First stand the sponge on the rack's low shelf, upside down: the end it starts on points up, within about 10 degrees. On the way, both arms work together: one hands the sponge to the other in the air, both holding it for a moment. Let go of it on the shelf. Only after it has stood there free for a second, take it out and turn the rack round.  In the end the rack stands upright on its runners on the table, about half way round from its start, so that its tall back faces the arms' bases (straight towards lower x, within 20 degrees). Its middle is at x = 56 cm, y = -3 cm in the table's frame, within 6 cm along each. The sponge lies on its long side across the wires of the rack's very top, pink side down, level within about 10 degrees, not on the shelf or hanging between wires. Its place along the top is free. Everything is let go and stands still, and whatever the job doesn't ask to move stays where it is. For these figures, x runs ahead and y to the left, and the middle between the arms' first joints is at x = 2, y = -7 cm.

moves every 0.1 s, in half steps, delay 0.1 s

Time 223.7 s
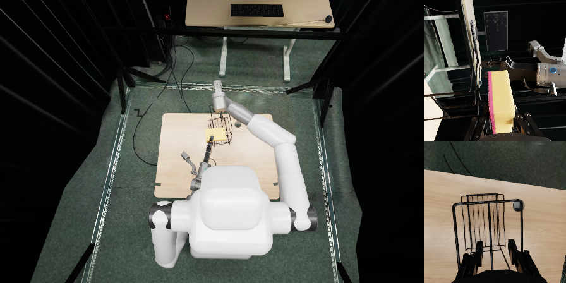C570 R511766392505594532599490514037e569697319 L499757350523500597500400500029e450747213

R546476500502500506500 L539502564500494500490e514538575
R526484501 L528498539
R538488502504500504500 L520498533500498500490
R558488501506498508500 L518506543e499520556
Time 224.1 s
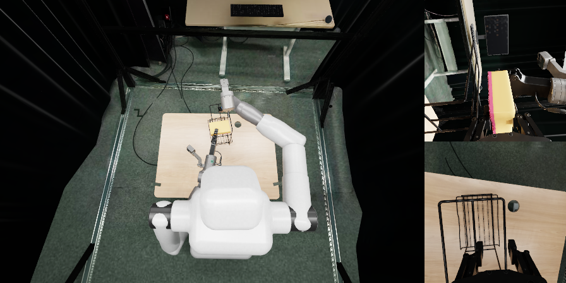C570 R518762392501594534599493514037e580697318 L504758360520500598500400500029e453753224

R576488504508500508500 L521502553500498498490e495522568
R574490502508500508500 L516500539
R570490502506498508500 L509502528
R570490502506500508500 L507504520e486506535
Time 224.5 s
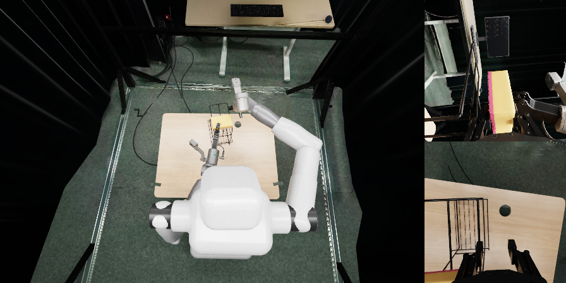C570 R532759393495592540599498515037e595697314 L507758369519500598500400500029e453756233

R546494500504500506500 L505502514e478504531
R538496498502500504500 L504502506
R536496500504498504500
R540496502
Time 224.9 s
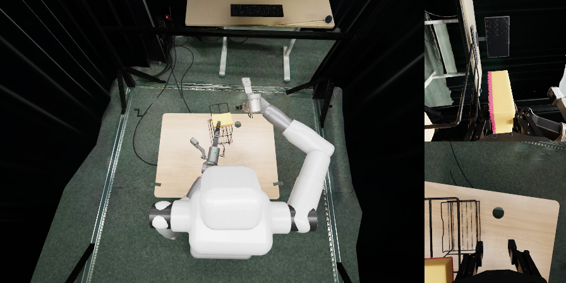C570 R541758393491590543599502516037e605697310 L508758371518500598500400500029e451756238

R530498498502500502500 Le481500515
R524496501 Le477500517
R520498499500500502500
R516498499502500502500
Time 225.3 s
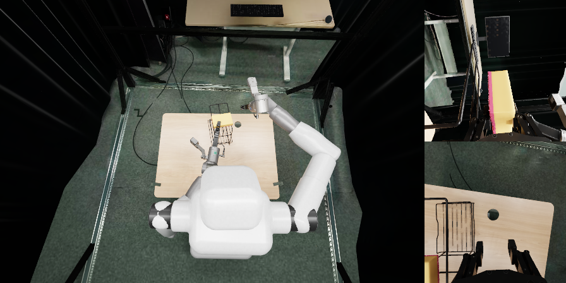C570 R547757394490589545599503517037e609697307 L508759371519500598500400500029e449756239

R514500499
R514500499500502502500
R514498501 Le481500513
R516498501502500502500 Le481500515
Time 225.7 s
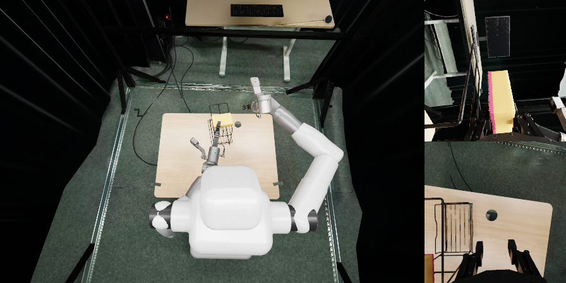C570 R549756394489588545599504517037e612697305 L508759371518500598499400500029e448756240

R510500499
R506502498
hold
hold
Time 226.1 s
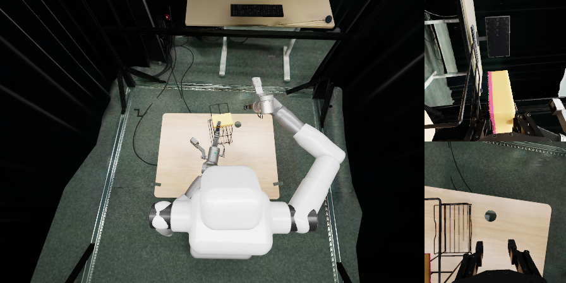C570 R551756394488588546598504517037e613697304 L508759371519500598500400500029e447756241

hold
hold
hold
hold
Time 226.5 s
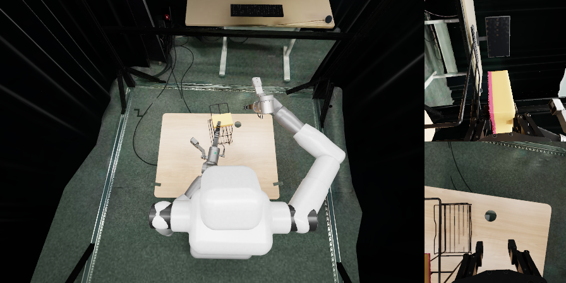C570 R551756394488588546598504517037e613697304 L508759371519500598500400500029e446756241

L500510500
L500518498500498500490
L500530498
L502538498
L502532498
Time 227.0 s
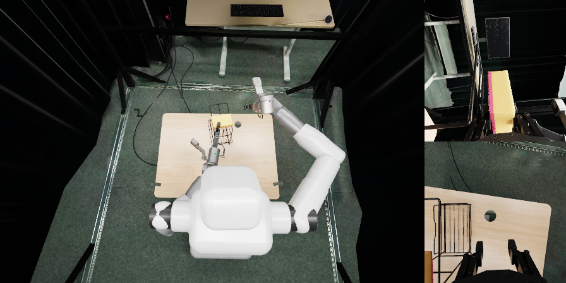C570 R551756394488588546598504517037e613697304 L508762371518499598500400499029e447756241

L500520500
L500508500
L500504500e494500506
L500502498500500500522e490500506
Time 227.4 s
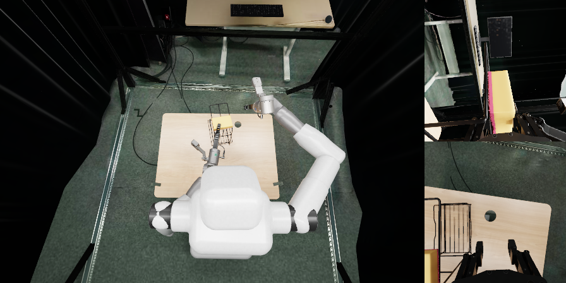C570 R551756394488588546598504517037e613697304 L508766371518500598500400500029e447757241

L500500498502500502522
L497500488500500500516
L497502478
L490504452
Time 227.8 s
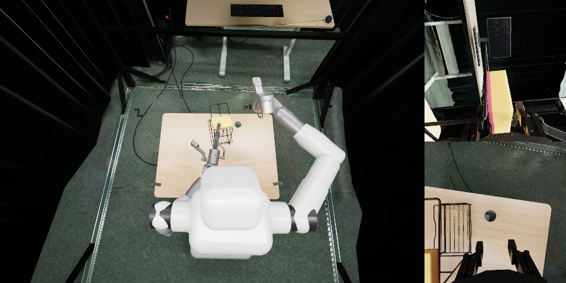C570 R551756394488588546598504517037e613697304 L508766369518499598500400499049e445756241

L485502437
L490504452
L484504463
L476500465
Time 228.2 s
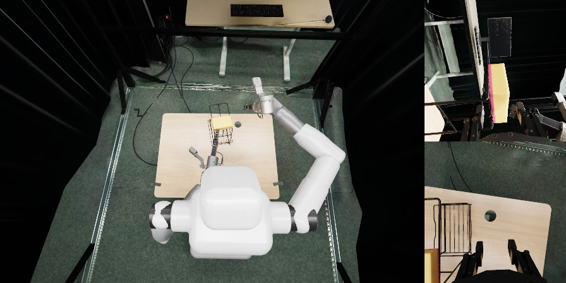C570 R551756394488588546598504517037e613697304 L505766360518500598500400500050e441754233

L472504465
L477502473
L481502479
L487502489
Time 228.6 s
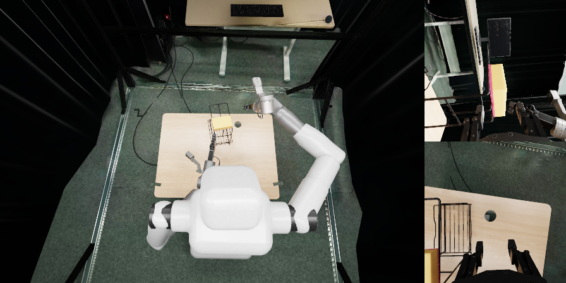C570 R551756394488588546598504517037e613697304 L501766354518500598500400500050e437751228

L490502491
L488500491
L486500491
L488500491
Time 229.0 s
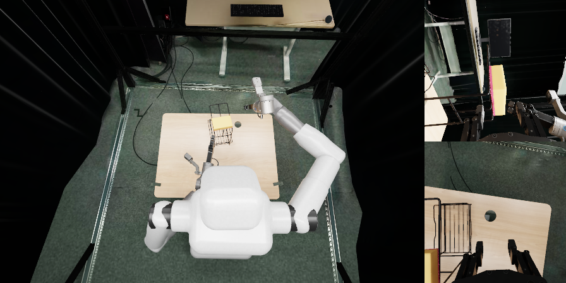C570 R551756394488588546598504517037e613697304 L499766352518500598500400500050e435750226

L490500491
L488502491
L490502493
L496502496
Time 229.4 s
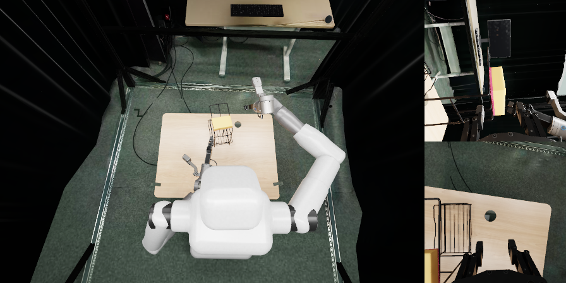C570 R551756394488588546598504517037e613697304 L497766350518500598500400500050e434749225

hold
hold
hold
hold
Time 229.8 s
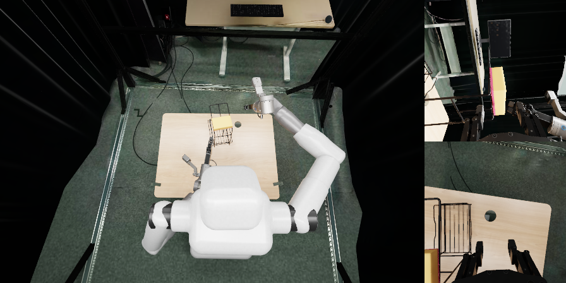C570 R551756394488588546598504517037e613697304 L497766350518500598500400500050e434749224

hold
hold
hold
hold
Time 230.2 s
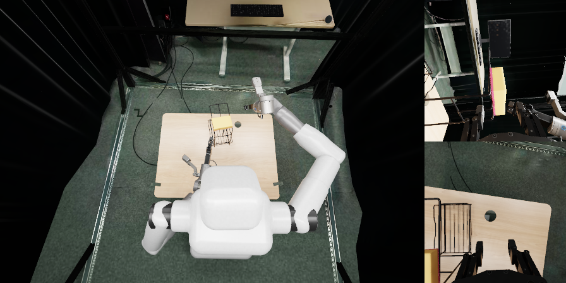C570 R551756394488588546598504517037e613697304 L497766350518500598500400500050e434749224

hold
hold
hold
hold
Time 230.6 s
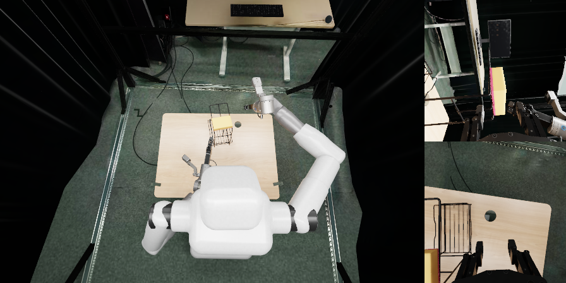C570 R551756394488588546598504517037e613697304 L497766350518500598500400500050e434749224

done
